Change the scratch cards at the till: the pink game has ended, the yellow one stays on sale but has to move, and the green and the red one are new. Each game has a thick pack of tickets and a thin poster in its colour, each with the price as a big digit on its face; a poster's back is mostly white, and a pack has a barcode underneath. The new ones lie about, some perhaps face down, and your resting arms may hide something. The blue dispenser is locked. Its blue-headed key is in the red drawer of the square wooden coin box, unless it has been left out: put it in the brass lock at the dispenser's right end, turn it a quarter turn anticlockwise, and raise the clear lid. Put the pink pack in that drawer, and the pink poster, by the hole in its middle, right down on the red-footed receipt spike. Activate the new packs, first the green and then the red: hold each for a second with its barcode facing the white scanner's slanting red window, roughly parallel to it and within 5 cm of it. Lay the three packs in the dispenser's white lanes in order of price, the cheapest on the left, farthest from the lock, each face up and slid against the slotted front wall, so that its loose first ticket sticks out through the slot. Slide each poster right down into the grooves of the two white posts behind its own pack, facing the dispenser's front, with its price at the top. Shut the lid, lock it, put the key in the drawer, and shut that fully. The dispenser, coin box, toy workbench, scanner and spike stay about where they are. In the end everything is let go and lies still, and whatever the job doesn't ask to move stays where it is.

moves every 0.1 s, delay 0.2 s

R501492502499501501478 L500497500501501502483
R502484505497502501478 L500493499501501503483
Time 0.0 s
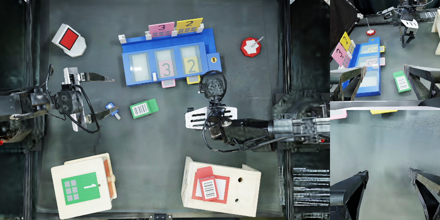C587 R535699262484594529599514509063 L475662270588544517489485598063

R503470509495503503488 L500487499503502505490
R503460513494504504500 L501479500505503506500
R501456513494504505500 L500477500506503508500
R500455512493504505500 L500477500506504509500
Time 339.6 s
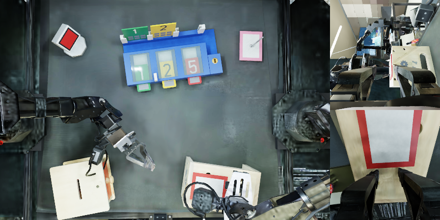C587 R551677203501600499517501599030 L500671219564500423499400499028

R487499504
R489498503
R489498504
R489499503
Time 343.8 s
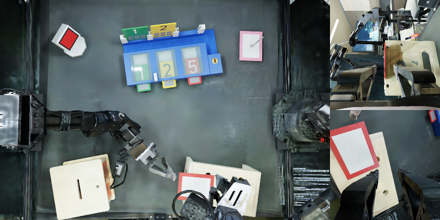C587 R538660216487588545537462585030 L515677212568501426500400499028

R491484517520508509500
R491484516520508509500
R492482516520508509500
R493483516519508509500
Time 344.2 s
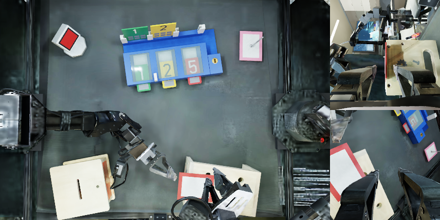C587 R534655222484572568550447568030 L515676212568500426500400499028

R493485514517507508500
R494487511513505507500
R495488508511504507500
R496490507510504506500
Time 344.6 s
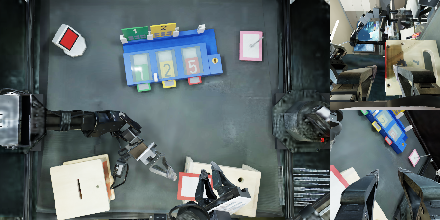C587 R532651227484557581558439554030 L515676212568500426500400499028

R497490506508504505500
R498491506507503505500
R498492506506503505500
R498492506507503505500
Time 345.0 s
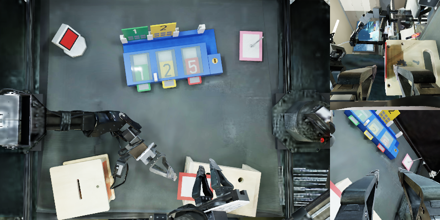C587 R531649228485550585562437547030 L515676212568500426500400499028

R498492506507503505500
R498493505505503504500
R499494504503502503500
R500495502501502503500
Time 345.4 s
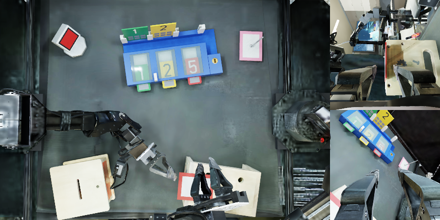C587 R530648230485544589564436542030 L515676212568500426500400499028

R500495502501501503500
R500496502501501503500
R500496503501501503500
R500497503
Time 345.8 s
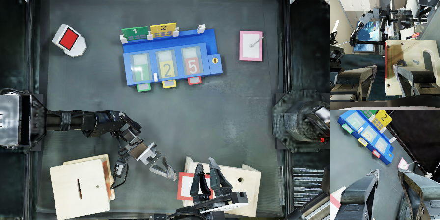C587 R530647230485543589565436541030 L515676212568500426500400499028

R500498502
R501498501
R501499501
hold
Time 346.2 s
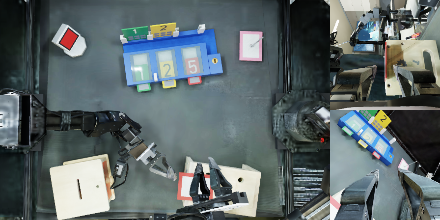C587 R530647230485542590566437540030 L515676212568500426500400499028

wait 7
L501500499
L502500496
L506500492
L508500490
L507501491
L507501493
